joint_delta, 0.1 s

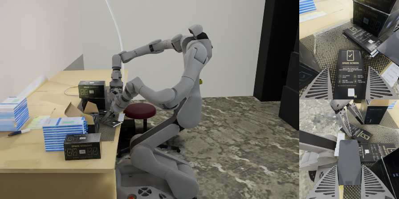R joints -26 -71 -74 -87 29 -5 68, 244 -240 69, 3 57 -82, 100 -4 0, 69. L joints 51 40 51 -114 -72 58 28, 291 -19 28, 50 -41 -76, -64 -77 -1, 107. Base. Camera 148 1792 823, -7 -94 -34, -100 8 0

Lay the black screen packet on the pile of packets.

R500500500500500500500495 L498503514502503488499501
